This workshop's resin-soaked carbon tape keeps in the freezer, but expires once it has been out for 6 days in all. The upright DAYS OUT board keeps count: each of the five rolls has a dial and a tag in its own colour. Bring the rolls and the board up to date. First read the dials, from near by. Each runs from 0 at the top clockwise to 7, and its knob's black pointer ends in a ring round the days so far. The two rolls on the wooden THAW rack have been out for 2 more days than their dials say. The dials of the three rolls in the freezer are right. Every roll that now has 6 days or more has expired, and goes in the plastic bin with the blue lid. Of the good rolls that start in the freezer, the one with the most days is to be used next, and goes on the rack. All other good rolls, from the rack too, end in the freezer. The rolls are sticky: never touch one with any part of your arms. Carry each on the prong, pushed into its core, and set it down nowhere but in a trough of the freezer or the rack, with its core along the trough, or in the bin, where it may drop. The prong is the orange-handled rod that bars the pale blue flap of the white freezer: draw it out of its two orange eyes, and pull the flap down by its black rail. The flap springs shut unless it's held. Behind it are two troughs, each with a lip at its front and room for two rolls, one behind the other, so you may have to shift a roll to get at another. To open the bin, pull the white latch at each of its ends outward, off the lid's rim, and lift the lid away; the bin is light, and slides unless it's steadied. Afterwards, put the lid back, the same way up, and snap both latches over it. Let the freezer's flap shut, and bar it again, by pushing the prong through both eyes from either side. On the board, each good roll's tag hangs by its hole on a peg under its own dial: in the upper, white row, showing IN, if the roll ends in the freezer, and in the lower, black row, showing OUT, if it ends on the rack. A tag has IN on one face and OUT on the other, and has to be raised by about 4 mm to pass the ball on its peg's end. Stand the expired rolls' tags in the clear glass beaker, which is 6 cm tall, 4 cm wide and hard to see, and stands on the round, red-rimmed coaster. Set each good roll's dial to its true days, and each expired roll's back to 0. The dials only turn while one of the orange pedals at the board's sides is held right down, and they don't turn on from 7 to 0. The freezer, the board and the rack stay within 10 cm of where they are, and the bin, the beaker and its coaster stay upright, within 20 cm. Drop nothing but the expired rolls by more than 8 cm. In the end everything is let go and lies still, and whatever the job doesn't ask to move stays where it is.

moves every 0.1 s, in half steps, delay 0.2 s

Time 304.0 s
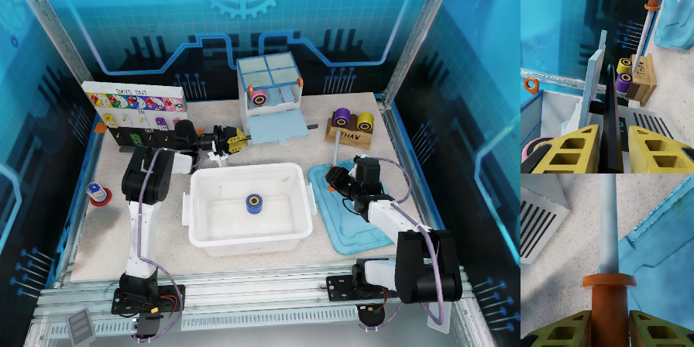C559 R561722383471562573575562478021 L492704407600497508504598480018

R508474541520502499490
R508476541520502499490
R508472537520504499490
R508476533518504499490
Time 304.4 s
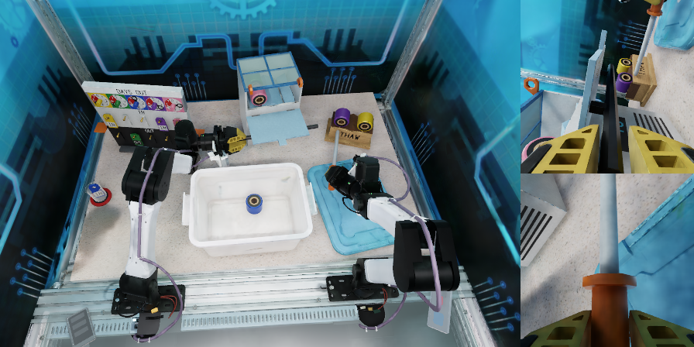C559 R562724385470562573575562478021 L492704407600497508504598480018

R510480533518504499490
R510482533516504499490
R510478531516506497490
R510474529516506497490
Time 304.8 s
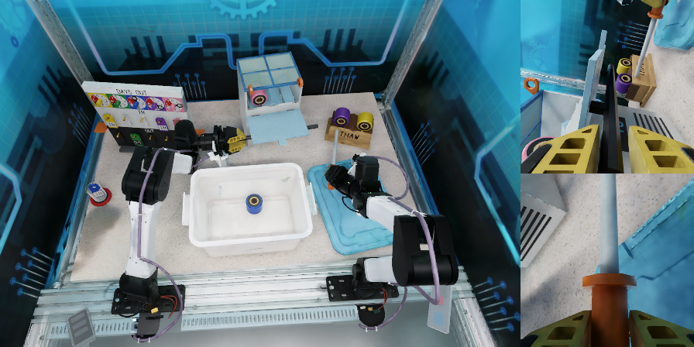C559 R562725386469561573575563479021 L492704407600497508504598480018

R510470527518506497490
R510470527518506497490
R510470527518506497490
R510470527518506497490
R508470527518506499490
R509470525516504499490
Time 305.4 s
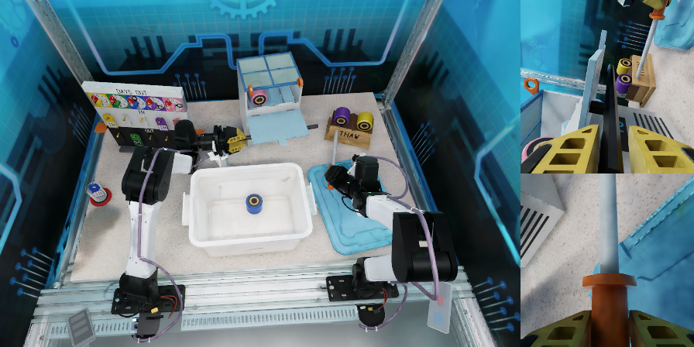C559 R562725386469562573575563478021 L492704407600497508504598480018

R509472525516504499490
R507472520514504499490
R507476518512504499490
R505482514510504499490
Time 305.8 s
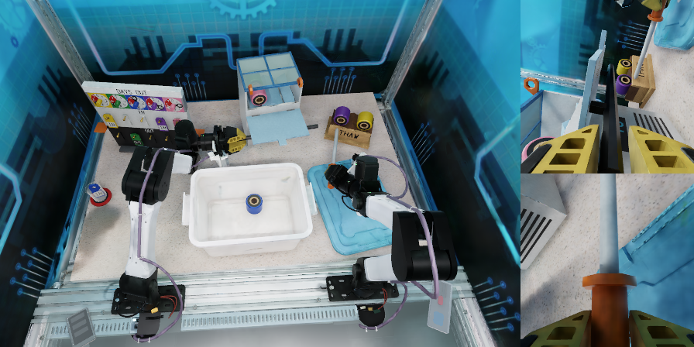C559 R562724388470559575575563480021 L492704407600497508504598480018

R504488508
R497510490494498502490
R493526480486496503490
R493528478486496503490
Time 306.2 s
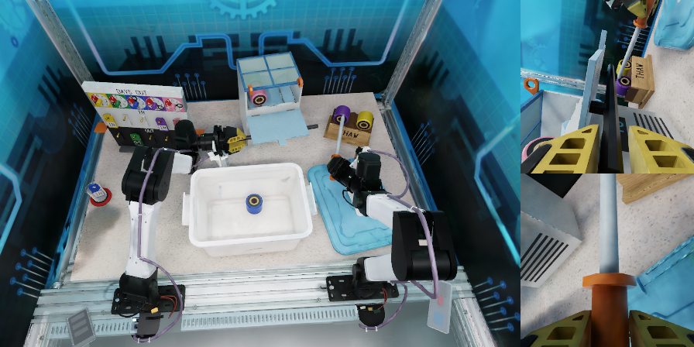C559 R564718393473551582575564484021 L492704407600497508504598480018

R493528480486496503490
R493528480486498503490
R493524482488498501490
R493520484490498501490
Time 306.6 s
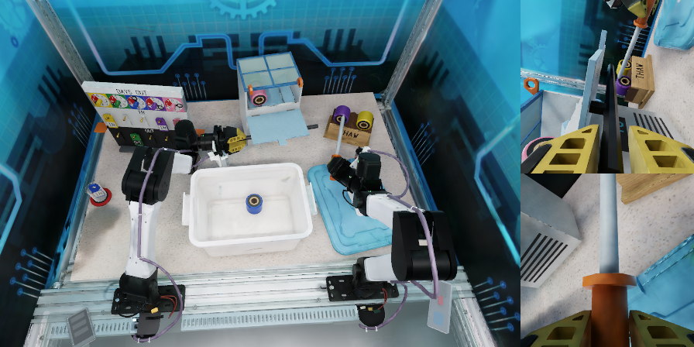C559 R564719392473553581575563483021 L492704407600497508504598480018

R493514488494498502490
R494508492
R496504494
R496504494
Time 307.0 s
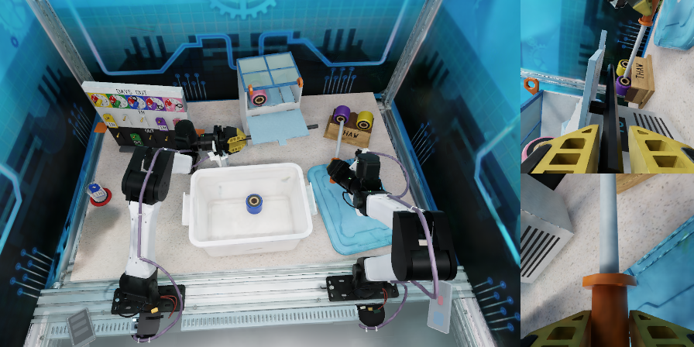C559 R564721391473556579575563481021 L492704407600497508504598480018

R498504496
hold
hold
R500496502
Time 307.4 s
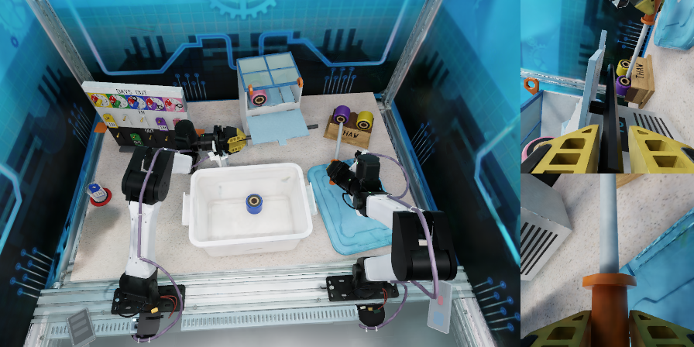C559 R563722390473557578575563480021 L492704407600497508504598480018

R500496502
R500496502
R500496502
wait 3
R498496506500506500490
R496494508500512500490
R493494512502514500490
R491492514502514498490
R495490516504516498490
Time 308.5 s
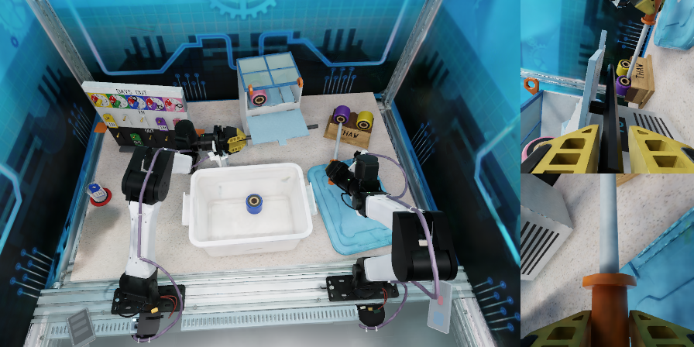C559 R561722390473557578574564479021 L492704407600497508504598480018

R493488520504516498490
R493486522504516498490
R491484523506514496490
R497482524506512496490
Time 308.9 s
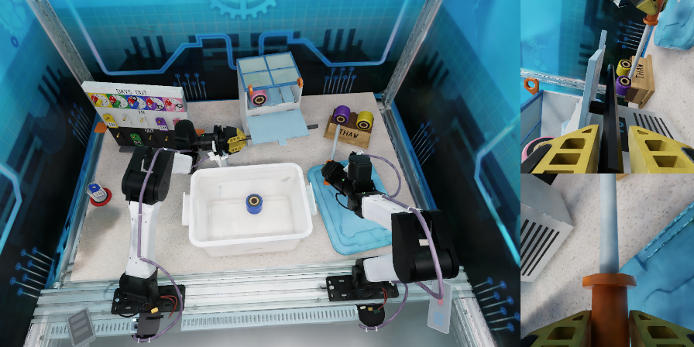C559 R559723389475558578573564475021 L492704407600497508504598480018

R500482526508510496490
R502482526508506496490
R502480526508506496490
R500480526508504496490
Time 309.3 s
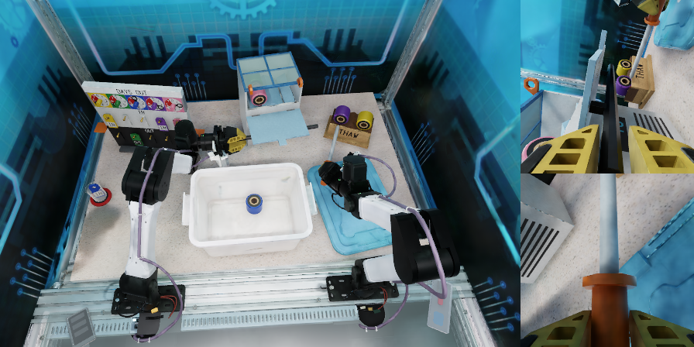C559 R557723389477558578572564474021 L492704407600497508504598480018

R502482528508504498490
R504482532508504498490
R504484534508504498490
R506486536508504498490
R506488538508504496490
R506488538508504496490
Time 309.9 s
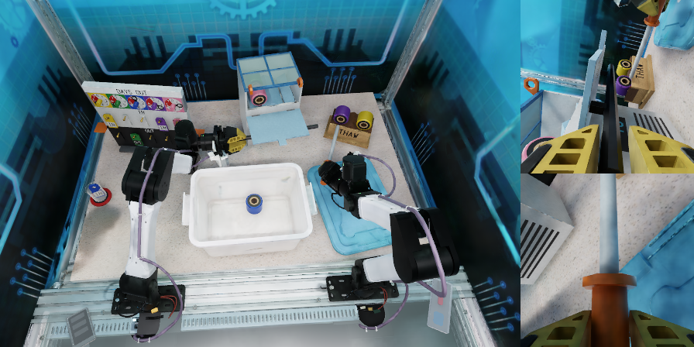C559 R557723390477558578572564474021 L492704407600497508504598480018

R506486534508504496490
R506486530506504498490
R506486526506504498490
R506486526506504498490
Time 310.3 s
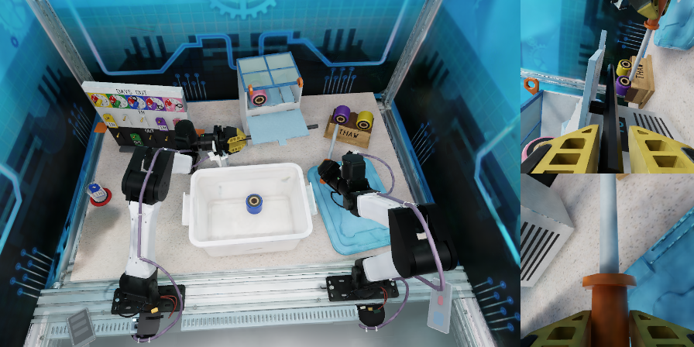C559 R557723391477558578572564474021 L492704407600497508504598480018

R506488526506504496490
R507488522506502496490
R507490516504504498490
R508494508
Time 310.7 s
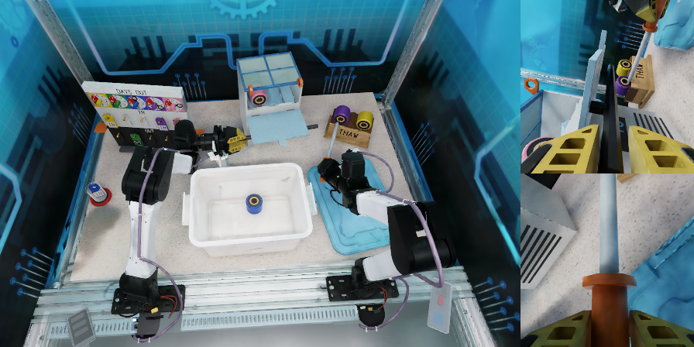C559 R557723394477557579572564475021 L492704407600497508504598480018

R504498504
hold
hold
hold
